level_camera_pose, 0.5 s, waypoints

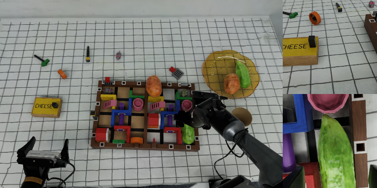R 193 771 244, 0 99 16, 99 2 -10, 62. L -290 733 160, 4 37 93, 100 5 -7, 102. Camera 866, 2 91 42, 100 -2 0
R548693311500599516599502490062 L428683290504537593600505493102

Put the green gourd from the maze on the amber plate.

R548701313500599516599502490061
